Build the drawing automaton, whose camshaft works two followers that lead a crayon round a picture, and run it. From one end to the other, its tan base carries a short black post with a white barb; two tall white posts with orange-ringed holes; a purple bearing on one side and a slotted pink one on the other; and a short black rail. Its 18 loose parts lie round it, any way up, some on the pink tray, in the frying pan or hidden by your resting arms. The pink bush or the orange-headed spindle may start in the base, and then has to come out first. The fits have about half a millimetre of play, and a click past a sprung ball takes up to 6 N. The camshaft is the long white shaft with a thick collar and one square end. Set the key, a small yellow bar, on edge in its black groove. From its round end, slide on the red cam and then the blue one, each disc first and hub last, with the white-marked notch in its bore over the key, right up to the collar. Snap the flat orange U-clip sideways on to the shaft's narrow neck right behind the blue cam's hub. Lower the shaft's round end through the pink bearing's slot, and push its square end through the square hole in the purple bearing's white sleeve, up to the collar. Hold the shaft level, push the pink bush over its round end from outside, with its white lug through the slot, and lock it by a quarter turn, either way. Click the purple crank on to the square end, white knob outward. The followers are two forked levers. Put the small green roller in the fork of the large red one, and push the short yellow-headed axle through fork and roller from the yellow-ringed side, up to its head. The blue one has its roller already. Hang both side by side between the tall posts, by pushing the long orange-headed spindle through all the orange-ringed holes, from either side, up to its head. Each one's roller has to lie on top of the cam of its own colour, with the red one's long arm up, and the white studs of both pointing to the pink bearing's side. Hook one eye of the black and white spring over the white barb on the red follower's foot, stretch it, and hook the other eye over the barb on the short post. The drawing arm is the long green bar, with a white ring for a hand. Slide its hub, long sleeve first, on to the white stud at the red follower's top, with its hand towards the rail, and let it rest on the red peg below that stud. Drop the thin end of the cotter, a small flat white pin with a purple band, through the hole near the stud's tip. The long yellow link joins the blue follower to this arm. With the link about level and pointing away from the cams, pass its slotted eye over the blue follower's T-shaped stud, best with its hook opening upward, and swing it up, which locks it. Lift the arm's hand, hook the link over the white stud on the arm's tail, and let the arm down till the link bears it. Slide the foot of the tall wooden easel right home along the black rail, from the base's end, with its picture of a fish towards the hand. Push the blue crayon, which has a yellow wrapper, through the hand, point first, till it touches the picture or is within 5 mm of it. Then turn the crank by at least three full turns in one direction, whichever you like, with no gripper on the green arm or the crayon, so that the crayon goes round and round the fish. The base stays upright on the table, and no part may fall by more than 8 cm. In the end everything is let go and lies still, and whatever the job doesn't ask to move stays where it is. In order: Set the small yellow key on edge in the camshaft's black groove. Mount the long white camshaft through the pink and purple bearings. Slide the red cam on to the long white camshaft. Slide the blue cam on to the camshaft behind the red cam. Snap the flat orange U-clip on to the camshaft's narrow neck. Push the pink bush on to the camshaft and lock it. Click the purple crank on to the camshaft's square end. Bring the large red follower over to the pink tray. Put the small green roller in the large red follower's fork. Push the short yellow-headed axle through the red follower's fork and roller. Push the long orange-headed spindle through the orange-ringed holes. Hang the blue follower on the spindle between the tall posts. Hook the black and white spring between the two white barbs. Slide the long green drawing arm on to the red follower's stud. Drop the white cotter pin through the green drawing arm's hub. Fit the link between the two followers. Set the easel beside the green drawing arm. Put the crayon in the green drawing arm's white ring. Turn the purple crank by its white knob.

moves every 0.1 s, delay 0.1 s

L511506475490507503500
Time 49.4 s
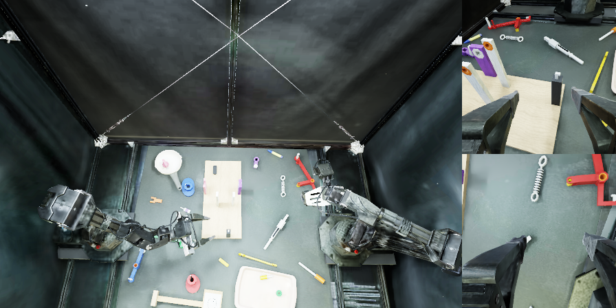C564 R579774335477590537596516521061 L489780308592530525525504403061

L522513450481514505500
L527514432476518509500
L526514425476519511500
L518516421477519517500
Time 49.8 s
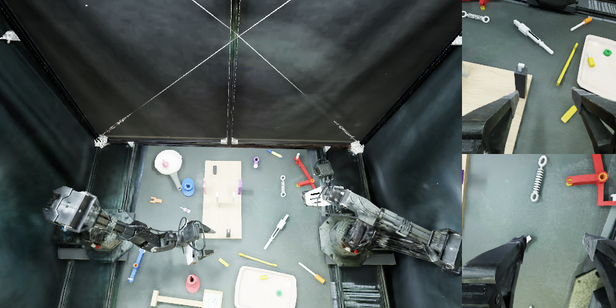C564 R579774335477590537596516521061 L494786293590542505514482403061

L512519422478517521500
L503523429482512529500
L495527436486509534500
L492522453492503532500
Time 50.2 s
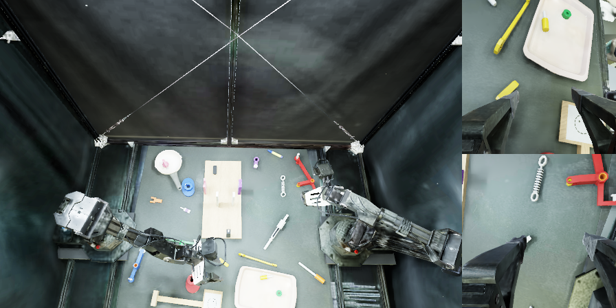C564 R579774335477590537596516521061 L496797268572566478510459409061

L495511477500497522500
L495511491508493523500
L499506508516484522500
L501500520521475521500
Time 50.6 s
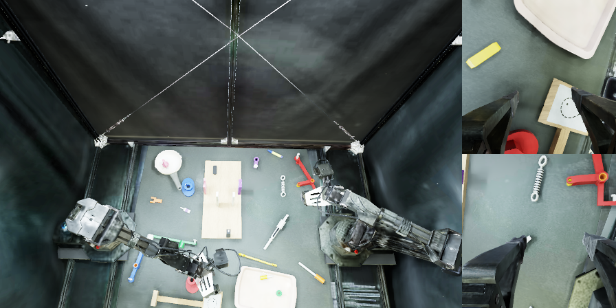C564 R579774335477590537596516521061 L492805261546587482533464413061

L508485532526469512500
L513474539528467504500
L514482533524472497500
L513494525520478494500
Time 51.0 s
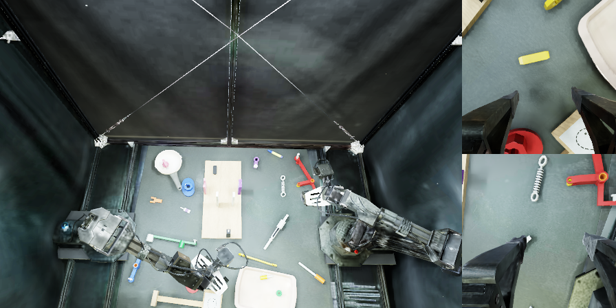C564 R579774335477590537596516521061 L493804273530593524570496428061

L510497512512489495500
L508494503505497496500
L506491497501501497500
L505490497500501497500
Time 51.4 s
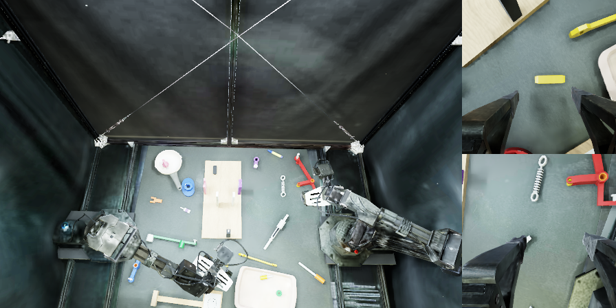C564 R579774335477590537596516521061 L495805279527587540580503439061

L505490496
L504491496
L504491496
L502493497
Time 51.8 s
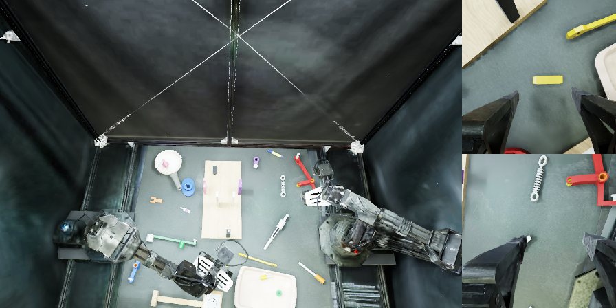C564 R579774335477590537596516521061 L495805278529587540579502439061

L502493498
L501495500
L501496500
L501497501
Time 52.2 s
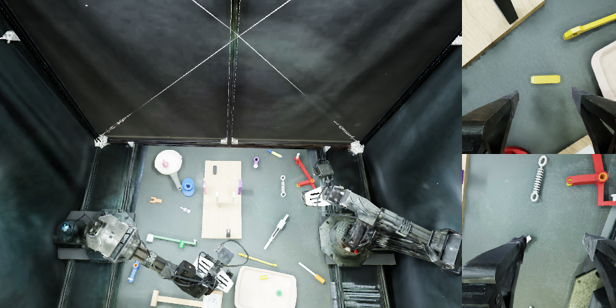C564 R579774335477590537596516521061 L496803278530587540579502439061

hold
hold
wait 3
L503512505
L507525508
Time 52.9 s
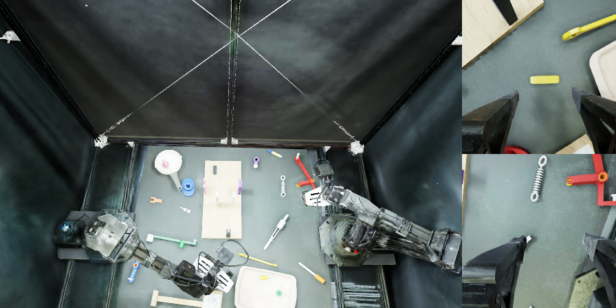C564 R579774335477590537596516521061 L496803278530587540579501439061

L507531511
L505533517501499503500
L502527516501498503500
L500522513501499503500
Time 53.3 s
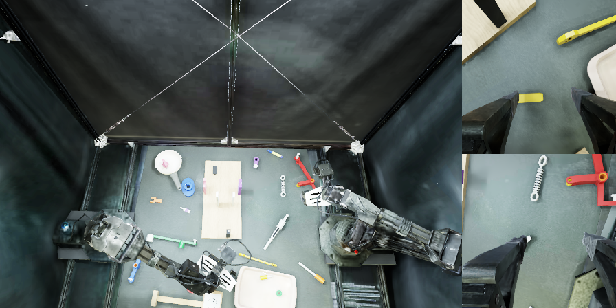C564 R579774335477590537596516521061 L500808279532587538578498438061

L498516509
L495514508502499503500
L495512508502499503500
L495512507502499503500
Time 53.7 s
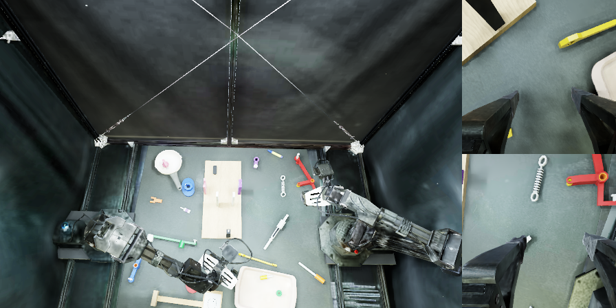C564 R579774335477590537596516521061 L500811280532587538578499438061

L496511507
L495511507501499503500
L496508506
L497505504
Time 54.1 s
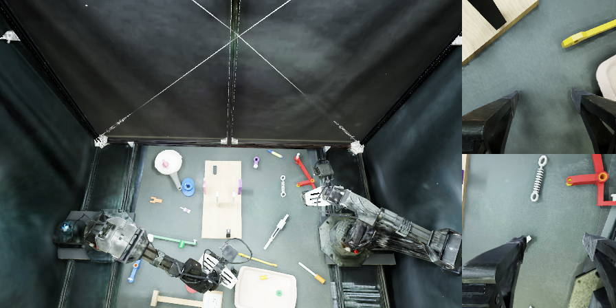C564 R579774335477590537596516521061 L500812281531587539578500438061

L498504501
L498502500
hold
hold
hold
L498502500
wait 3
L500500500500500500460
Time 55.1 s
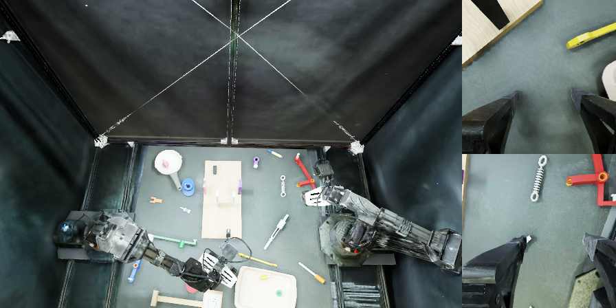C564 R579774335477590537596516521061 L499813282530587540579501438061

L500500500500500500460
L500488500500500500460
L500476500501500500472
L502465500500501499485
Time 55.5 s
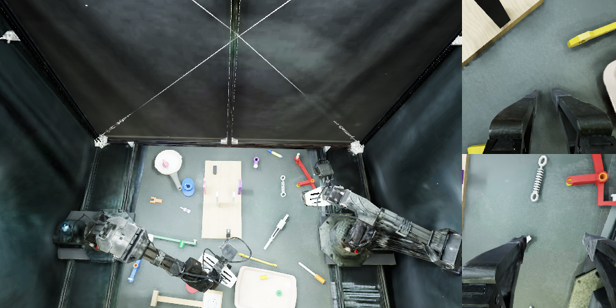C564 R579774335477590537596516521061 L498813282528587540579502439007

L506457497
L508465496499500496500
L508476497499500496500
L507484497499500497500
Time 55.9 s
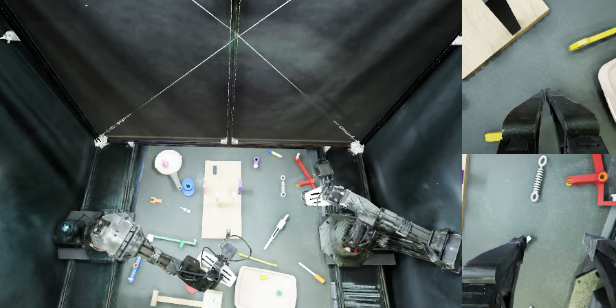C564 R579774335477590537596516521061 L498806282527587541579504439000

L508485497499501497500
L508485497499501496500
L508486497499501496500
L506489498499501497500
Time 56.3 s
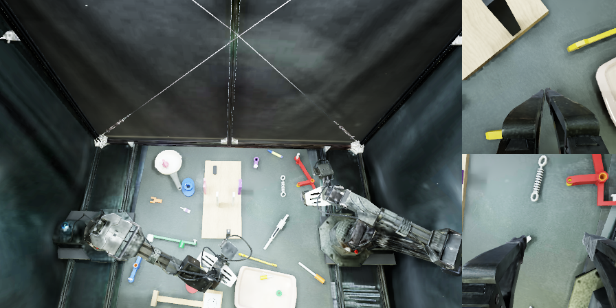C564 R579774335477590537596516521061 L498804282527587540579503439000

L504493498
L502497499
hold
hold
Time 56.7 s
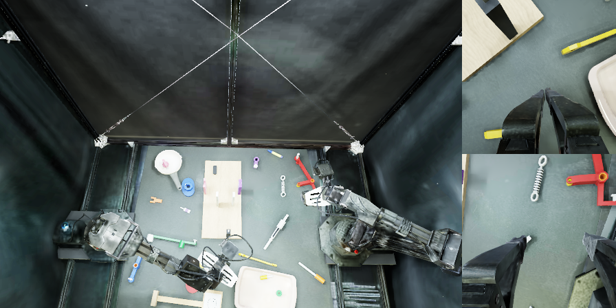C564 R579774335477590537596516521061 L499802282529587540579501439000

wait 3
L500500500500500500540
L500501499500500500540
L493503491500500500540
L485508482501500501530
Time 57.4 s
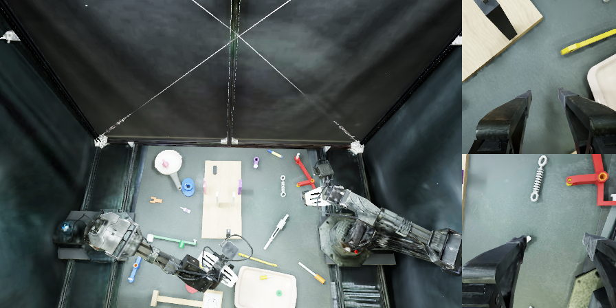C564 R579774335477590536596516521061 L499802281530587539579501439037

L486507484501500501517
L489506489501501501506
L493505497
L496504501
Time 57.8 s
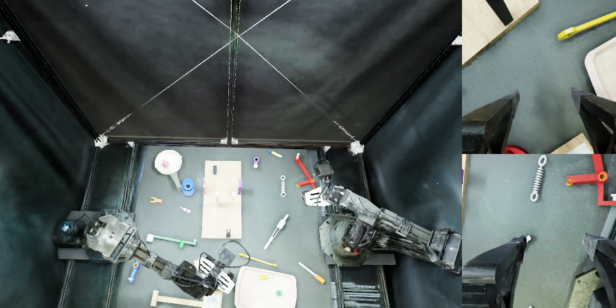C564 R579774335477590536596516521061 L497803277530587539578501438060

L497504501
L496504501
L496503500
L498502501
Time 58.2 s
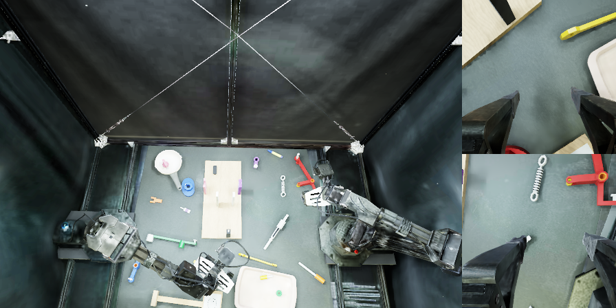C564 R579774335477590536596516521061 L496803277530587540579501438060

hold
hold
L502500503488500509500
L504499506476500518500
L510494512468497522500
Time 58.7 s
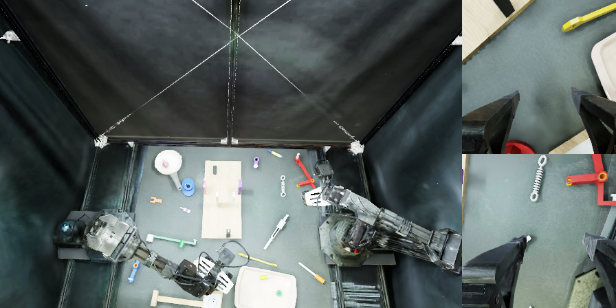C564 R579774335477590536596516521061 L495804276523591533577503436060

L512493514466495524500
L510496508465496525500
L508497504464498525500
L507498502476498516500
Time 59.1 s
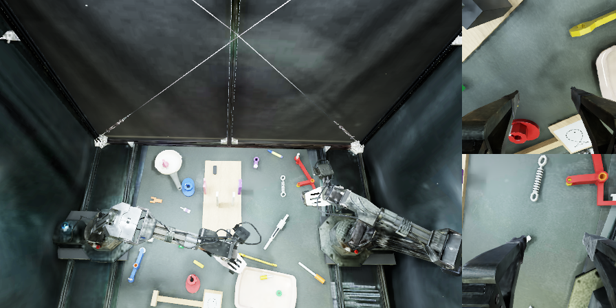C564 R579774335477590536596516521061 L497802280493600495578502438060

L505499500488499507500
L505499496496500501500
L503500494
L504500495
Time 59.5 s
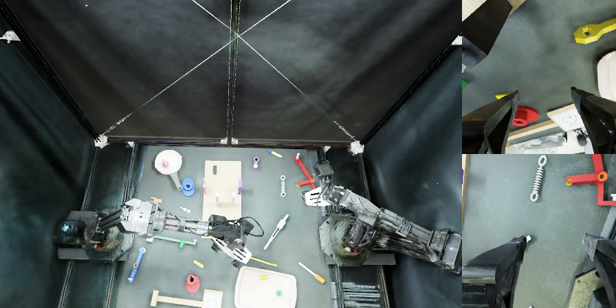C564 R579774335477590536596516521061 L498802282483597481580502440060

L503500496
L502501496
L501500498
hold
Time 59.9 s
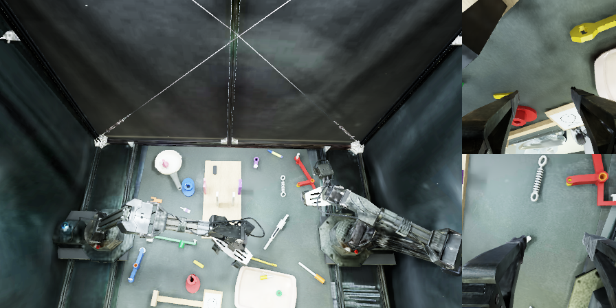C564 R579774335477590537596516521061 L498802281483597480579501439060

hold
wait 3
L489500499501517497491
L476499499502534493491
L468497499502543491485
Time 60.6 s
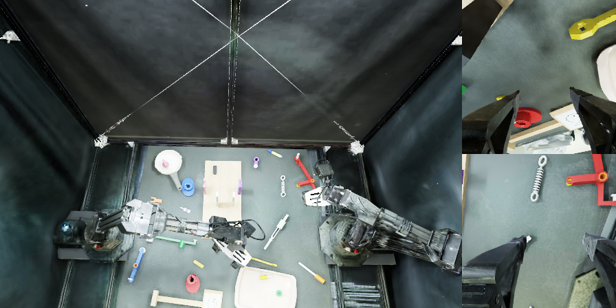C564 R579774335477590537596516521061 L496803281482597482571500429054

L468493499502545490490
L467495501502544490485
L466496501503544490490
L467496501502544490492
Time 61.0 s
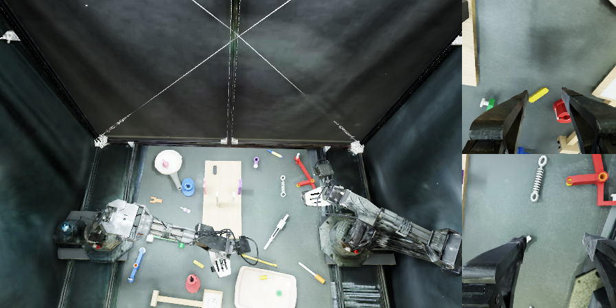C564 R579774335477590537596516521061 L486802280486599492521495402036

L467495502502545490500
L467497502502545490500
L467497501502544490500
L478499501502528493500
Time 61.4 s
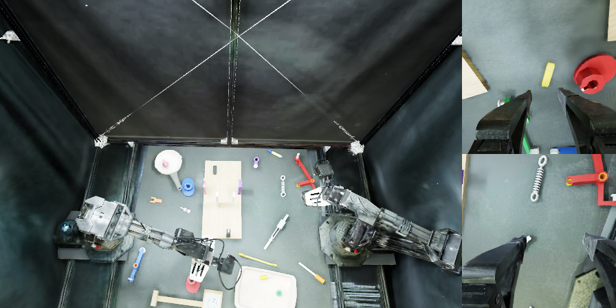C564 R579774335477590537596516521061 L475801280495600498463497407030

L488500502501511497500
L495501504
L498500504
L498500504
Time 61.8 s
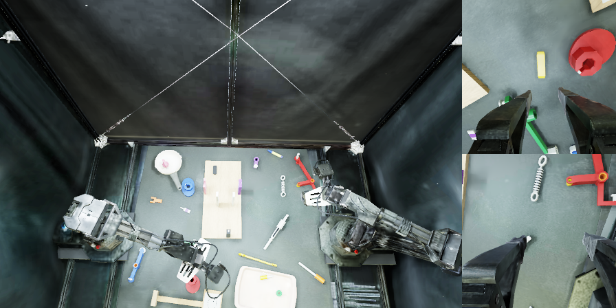C564 R579774335477590537596516521061 L471801279499600500447499415030

L497500504
L499500503
L500500502
L500501502
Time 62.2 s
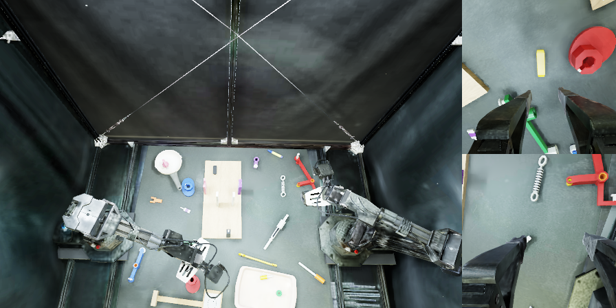C564 R579774335477590537596516521061 L470801280499600500447499415030

L500500502
hold
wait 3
L501514501
L501528502
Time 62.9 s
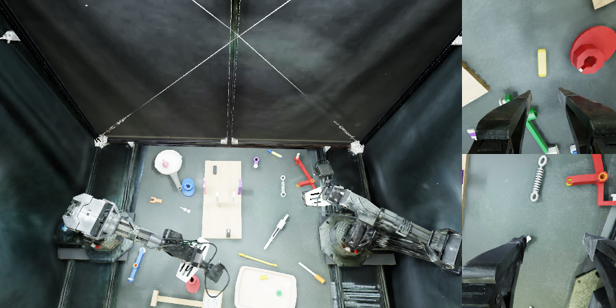C564 R579774335477590537596516521061 L471801280499600500447499415030

L500534502
L499533501
L498525501
L498519500
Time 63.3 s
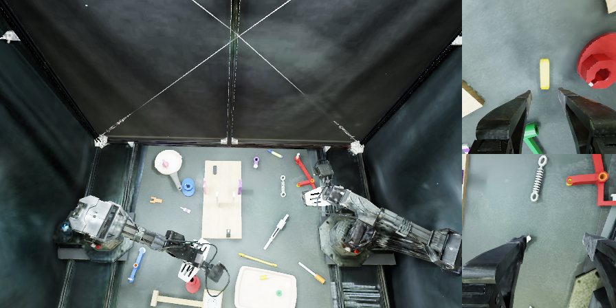C564 R579774335477590536596516521061 L471810280501600499448500415030

L498512501
L498509501
L497507501
L497507501
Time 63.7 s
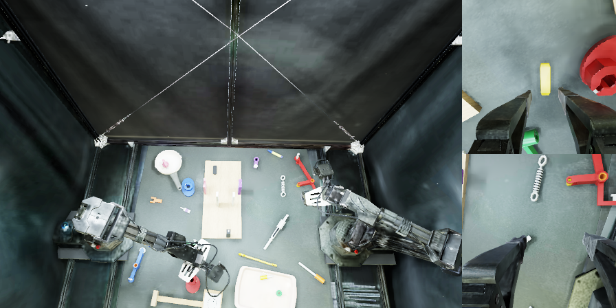C564 R579774335477590536596516521061 L471812280501600499448500415030

L497507501
L497506500
L498504500
L499502500
L499502500
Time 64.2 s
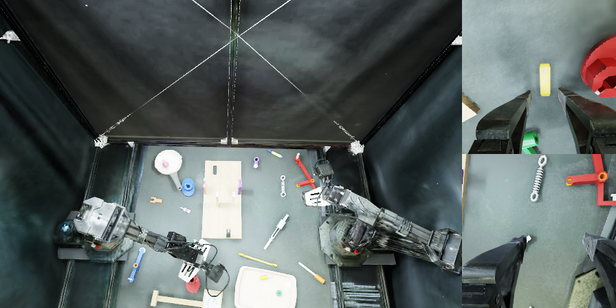C564 R579774335477590536596516521061 L471813281499600500448499415030

hold
hold
hold
L500500500500499500469
L499500500500500500469
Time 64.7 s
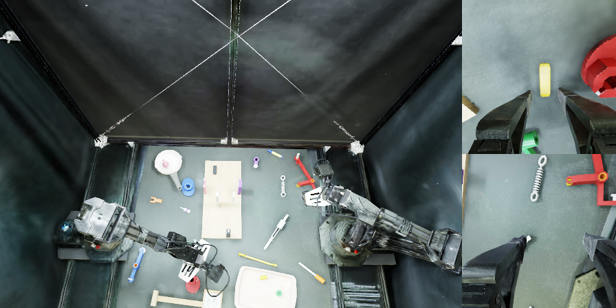C564 R579774335477590536596516521061 L471813281499600500447500415024

L500488499500500500483
L500476499500499500489
L502465498499500499489
L506459497499500497489
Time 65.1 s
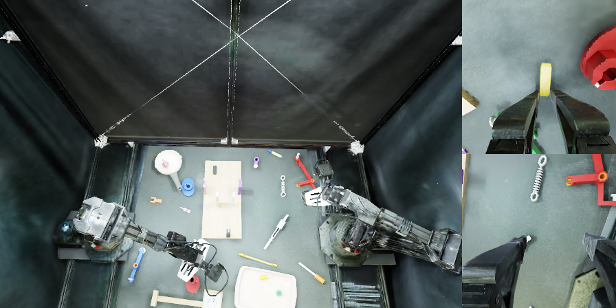C564 R579774335477590536596516521061 L469811281496600501447499415012

L507469497499500496490
L507480498499500496490
L506488498499500497490
L507489497499500497490
